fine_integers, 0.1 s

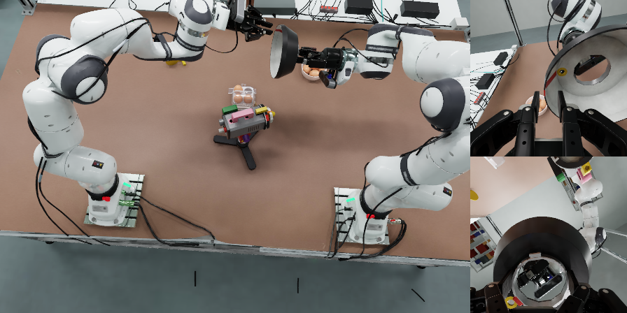R 451 -165 374, -6 99 11, -85 -11 51, 78. L 531 -70 414, 9 -93 -36, -99 -4 -16, 27. Camera -302 10 1276, 36 1 -93, 6 -100 1
45112,-16536,37441,-8976,14803,17157,7803,53096,-6958,41352,14614,-15683,11729,2705

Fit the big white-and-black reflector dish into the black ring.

45113,-16536,37441,-8982,14793,17170,3764,53821,-9002,40564,14682,-15605,11766,2710
